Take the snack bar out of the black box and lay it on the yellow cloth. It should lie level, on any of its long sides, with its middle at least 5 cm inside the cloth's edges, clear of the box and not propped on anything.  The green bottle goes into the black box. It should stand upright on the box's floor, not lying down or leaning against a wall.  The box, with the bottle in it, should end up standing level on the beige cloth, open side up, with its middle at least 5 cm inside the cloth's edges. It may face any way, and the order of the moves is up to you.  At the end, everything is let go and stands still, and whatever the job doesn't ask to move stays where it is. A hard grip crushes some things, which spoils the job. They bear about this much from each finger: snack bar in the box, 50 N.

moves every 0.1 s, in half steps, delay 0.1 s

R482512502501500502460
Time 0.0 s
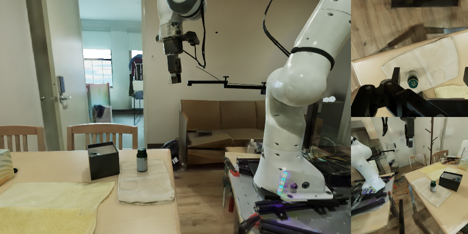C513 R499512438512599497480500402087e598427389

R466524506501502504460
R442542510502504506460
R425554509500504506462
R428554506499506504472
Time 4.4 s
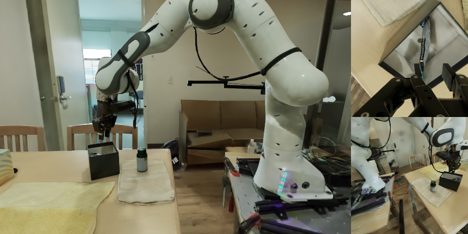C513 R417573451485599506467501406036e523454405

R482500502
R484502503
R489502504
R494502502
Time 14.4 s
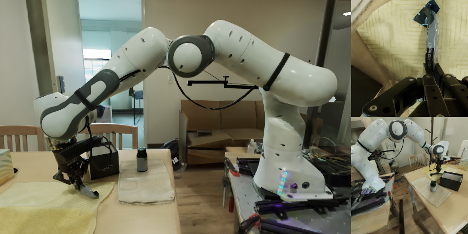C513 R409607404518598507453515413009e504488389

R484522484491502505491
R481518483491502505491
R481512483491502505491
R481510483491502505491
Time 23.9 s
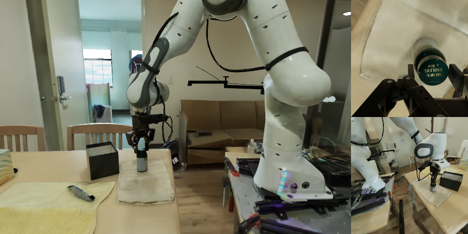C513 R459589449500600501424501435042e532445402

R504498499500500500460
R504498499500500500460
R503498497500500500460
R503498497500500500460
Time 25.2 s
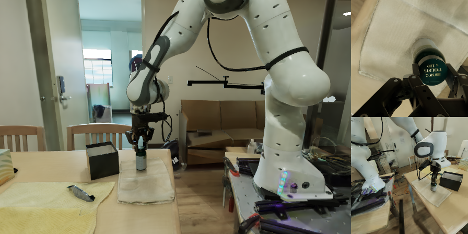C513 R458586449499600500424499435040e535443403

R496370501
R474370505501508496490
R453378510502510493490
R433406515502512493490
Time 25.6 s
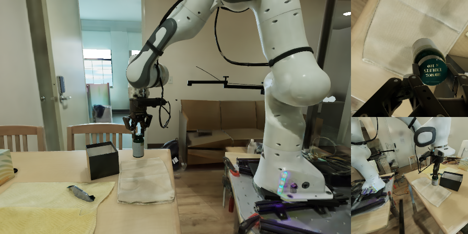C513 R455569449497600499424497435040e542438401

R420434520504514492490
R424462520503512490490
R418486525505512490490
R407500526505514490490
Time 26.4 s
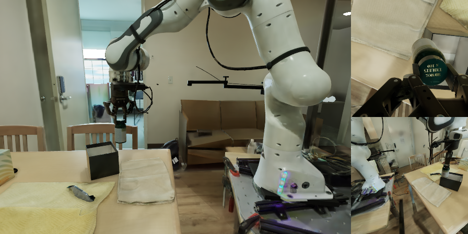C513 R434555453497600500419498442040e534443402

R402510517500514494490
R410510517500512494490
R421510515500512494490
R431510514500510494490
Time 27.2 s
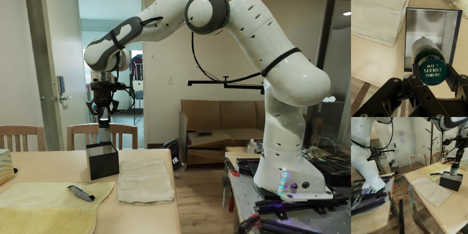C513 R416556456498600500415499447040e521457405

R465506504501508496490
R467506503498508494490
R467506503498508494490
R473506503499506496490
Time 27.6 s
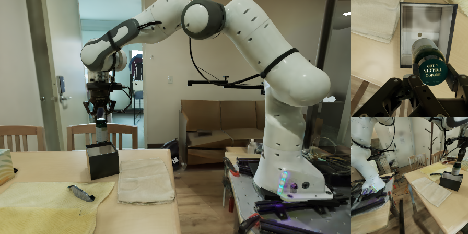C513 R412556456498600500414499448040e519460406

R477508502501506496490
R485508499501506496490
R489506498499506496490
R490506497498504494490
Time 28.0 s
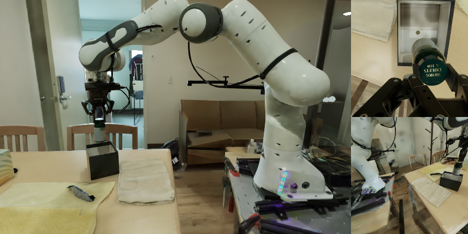C513 R410556457498600501414499449040e517463406

R490504497498504494490
R489504498
R485500501
R490496501
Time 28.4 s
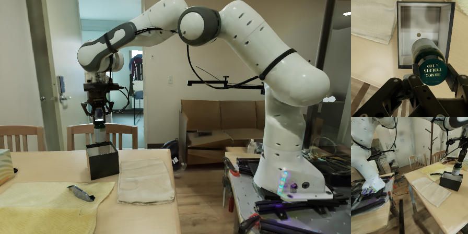C513 R410557456501600500413500450040e516464407

R494494502
R499494503
R501496502
hold
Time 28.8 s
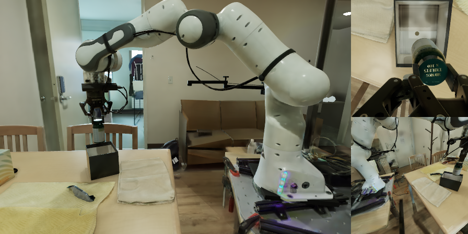C513 R409557457501600500413500450040e515466407

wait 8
R504520499
R504540499
R504568499
R500588500
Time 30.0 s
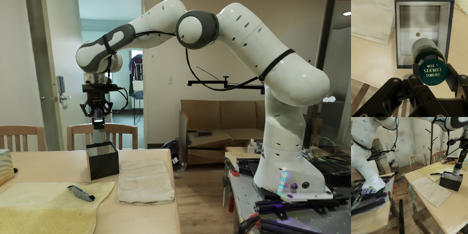C513 R410561456502600499413501451040e515467407

R496578501
R494580502
R492572503504498505490
R492566503502498506490
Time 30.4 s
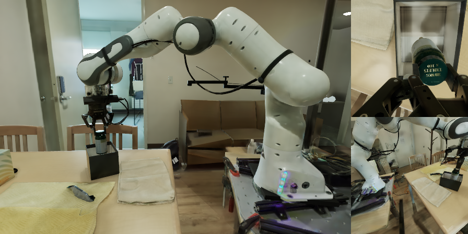C513 R410572456503600499413502451040e513471408

R492546503502498506490
R492540503502498506490
R492534503502498506490
R492532503502498506490
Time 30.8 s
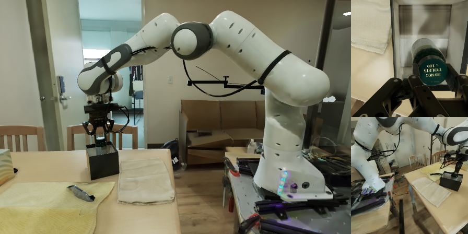C513 R411580456503600499413502451040e511474408

R494530502502498506490
R495526504502498506490
R495520504502498506490
R493518505502498506490
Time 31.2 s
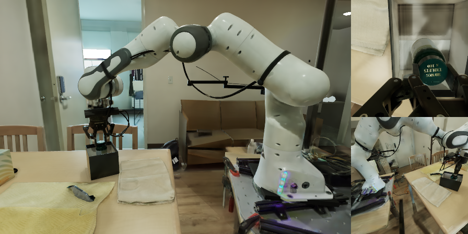C513 R411584456503600500413502451040e511476408

R492518503500498506490
R492520503500498506490
R492518503500498506490
R493514505502498506490
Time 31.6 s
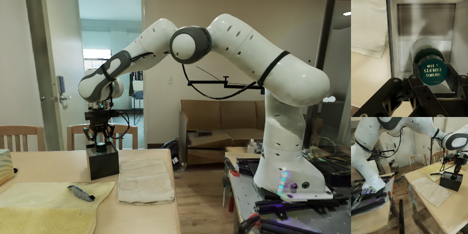C513 R411587456503600500412502452040e510477408

R493508505502496506490
R493504505502496506490
R492502503502496506490
R494502502
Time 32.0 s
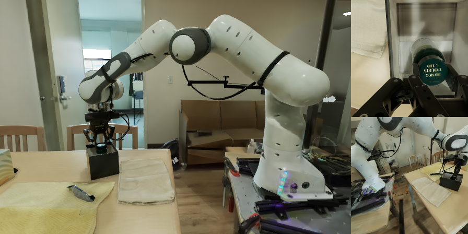C513 R410587456502600500412502452040e510477408

R497502503
hold
hold
R502496499
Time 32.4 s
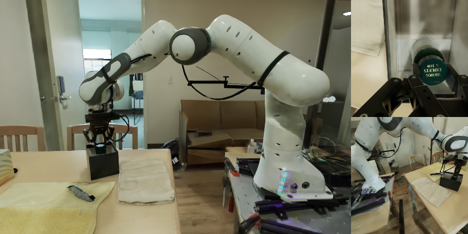C513 R409588457500600501413500450040e510477408

R504494499
R503494497
R503494497
R504494499
R504496499
R504496499
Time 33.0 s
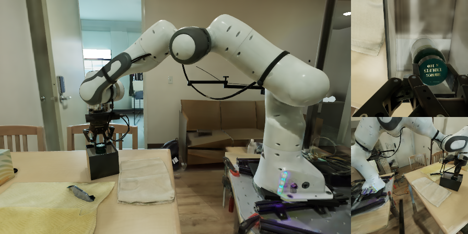C513 R409588457500600500413500450040e510477408

hold
R502500499499500498518
R500500500499500498518
R501486502499500498518
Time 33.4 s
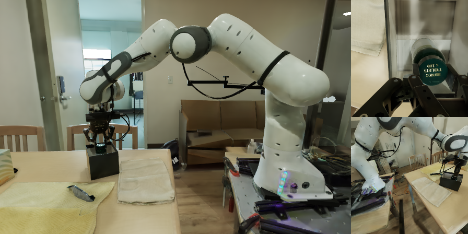C513 R410587456500600500413500450046e511476408

R501472502499500498512
R511442502499500498476
R525418504499500498474
R551432506499502496477
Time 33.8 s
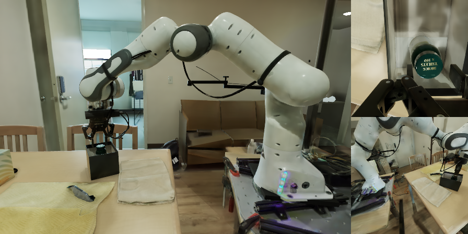C513 R409583457498600500413499450050e511474408

R568456508500502494487
R575482508500500494500
R570498507502500493500
R556502508
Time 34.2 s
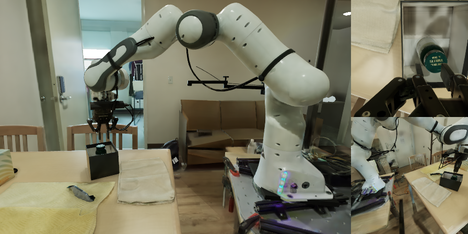C513 R417576457499600498413499451032e516465407

R544502510
R536500511
R530500513
R528500513
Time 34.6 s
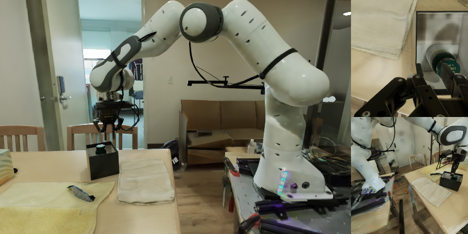C513 R421576457500600498413499451032e518462407

R526500514
R524498513
R517498513
R511498513
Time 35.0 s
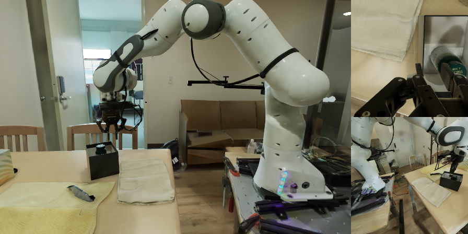C513 R425577457500600498413499451032e520459407

R507498513
R505498513
R503498514
R503498514
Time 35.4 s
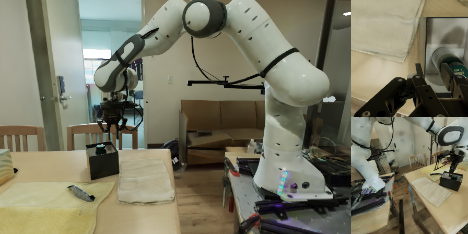C513 R425576457500600498413499451032e520459407

R502500512
R500500506
hold
hold
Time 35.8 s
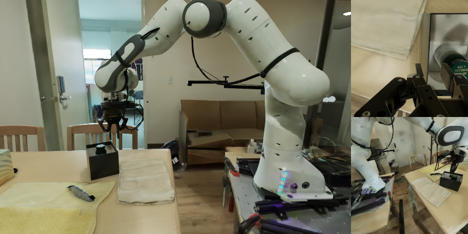C513 R426576459500600500413500451032e520459406

hold
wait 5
R498520501
R498536501
R496560499
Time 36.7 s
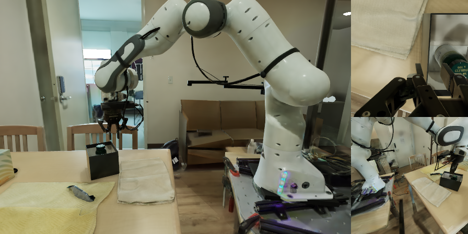C513 R426577459501600500413501451032e520459406

R494578500
R490582497
R488578496
R485560495
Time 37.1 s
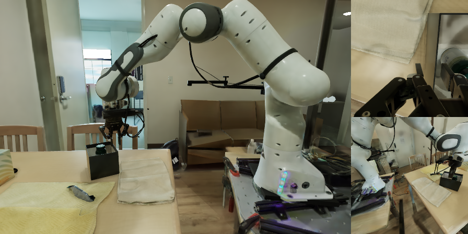C513 R427586459502600502413502450032e517462406

R483544495495502504500
R482526496495502504500
R482514496493502505500
R482508496493502505500
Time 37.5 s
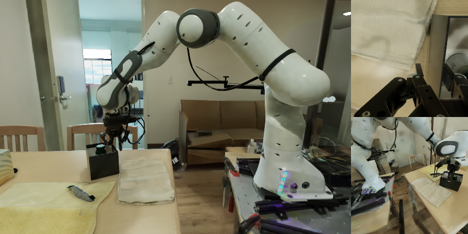C513 R428592459502600503414503450032e515465407

R480506497493502505500
R480506497493502505468
R482506496493502505468
R482506498495502504471
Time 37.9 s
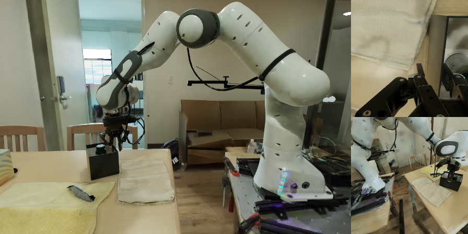C513 R427592459502600502413502450024e515466407

R487506500496502501481
R492506501498500501491
R497506499
R499506498
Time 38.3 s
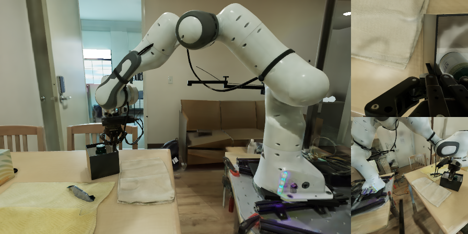C513 R425592459500600501413500452003e515467408

R501506497
R501506497
R501506497
R501506497
R501506497
R503496497
R503488497
R503466497
R503446497
R503428497
R504412499
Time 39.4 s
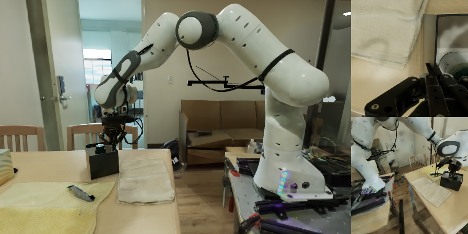C513 R424591458500600500413500451003e515466408

R510422499
R515436501
R518452502
R520462502
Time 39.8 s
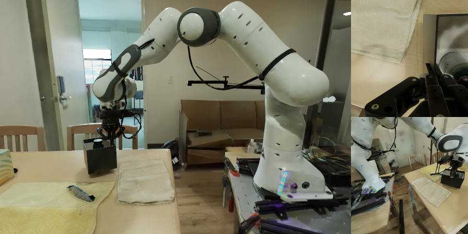C513 R423585458499600499413499451003e516464408

R520466502
R520468502
R516476498
R516486497
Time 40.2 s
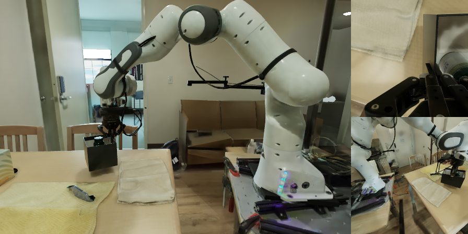C513 R424582459500600499413499451003e517463407

R511496494
R505504496
R500506500
R497506503
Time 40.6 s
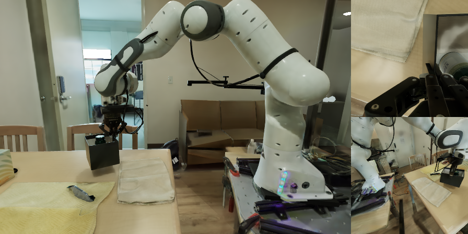C513 R426580458501600500413500450003e519460406

R496502506
R494502506
R493502505
R492502503
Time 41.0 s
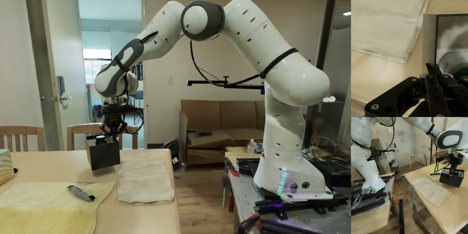C513 R426581458501600500413501451003e519460406

R492502503
R492502503
R492502503
R494502502
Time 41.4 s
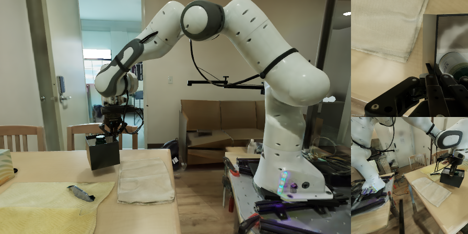C513 R426580458501600500413501451003e519460406

R496504501
R496504501
R496504499
R513504500
R532504500
R561504500
R590500498
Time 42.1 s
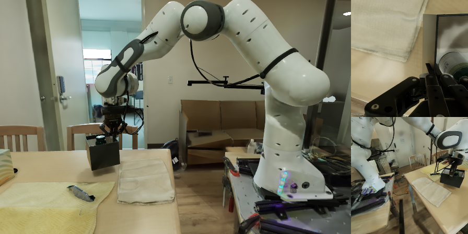C513 R426581459500600501413501451003e519460406

R587492495
R599482491
R604478489
R599480486496494501497
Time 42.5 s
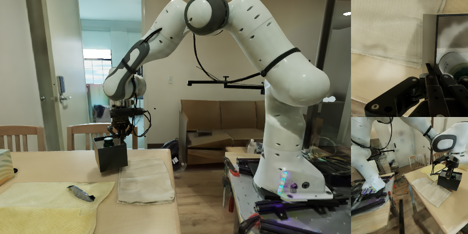C513 R437583460501600502412501453003e523455406

R607480486496494501497
R612482486496494501497
R604482487
R608484488
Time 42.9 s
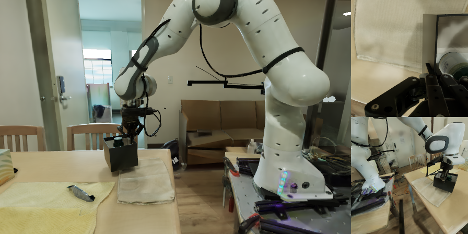C513 R448583460501600501412501453003e528449405

R612482486
R602484488
R601492486
R593498487
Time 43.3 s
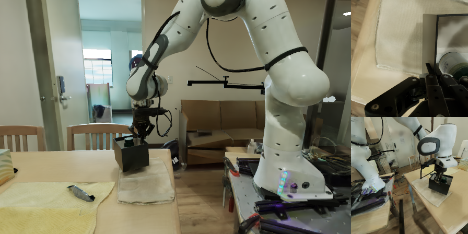C513 R460583460501600501412502453003e534444405

R587502489
R570500488
R554504490
R541508490
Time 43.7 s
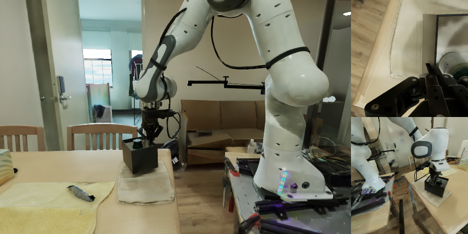C513 R470585459501600501412502452003e538442405

R533512491
R529512492
R525514491
R519510493
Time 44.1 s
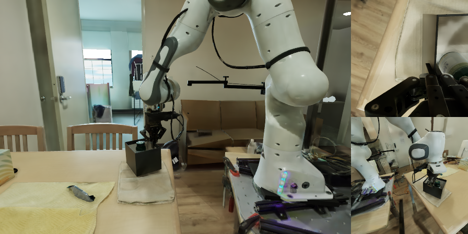C513 R473587459502600502412502452003e538441405

R514512493
R512516492
R510520492
R508518493
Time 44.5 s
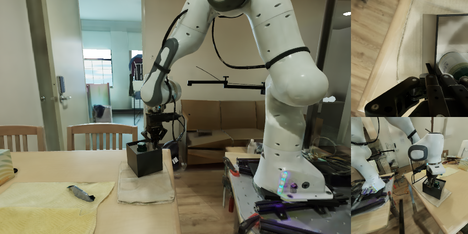C513 R474589459502600502413502451003e538441405

R508514493
R507510495
R508508493
R508508493
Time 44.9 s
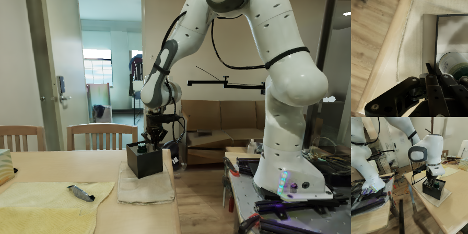C513 R474590459501600502413502451003e537442406

R508508493
R509506495
R507504495
R506504494
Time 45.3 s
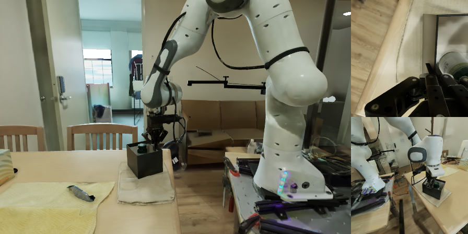C513 R474590459500600501413500451003e537442406

R504502494
R504502494
R502500495
R502500495
R503500497
R503500497
R503500497
R503500497
R503500497
R503500497
R503500497
R503500497
R501500497500500500537
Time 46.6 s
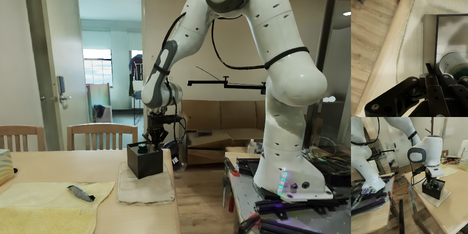C513 R475591458500600500413500451003e537442406

R501498497500500500537
R499484498500500500534
R494466506501502502525
R491430510503502501515
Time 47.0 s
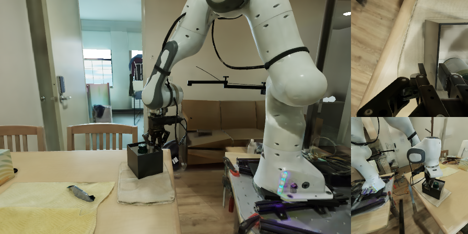C513 R476592457501600499413500450029e538442406

R493400509503502501506
R497378510
R501368508
R505380507
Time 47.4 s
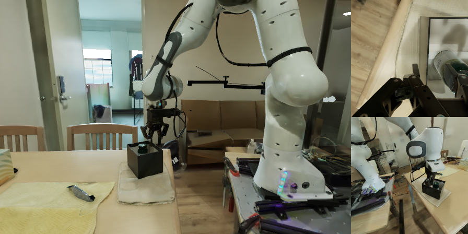C513 R474581457500600499414499449040e543438404

R509398507
R509432507
R509460507503504497500
R508480510503504497500
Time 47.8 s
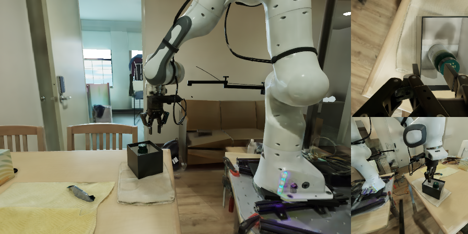C513 R474568457498600499414498449040e552433402

R506488511503504497500
R503488514503504497500
R501486515503504497500
R500486513503504497500
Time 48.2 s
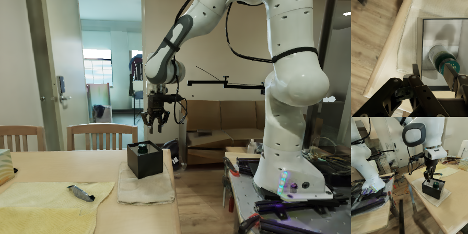C513 R476568457499600499414499450040e554432402

R497488510
R494490506
R493496505
R495500504
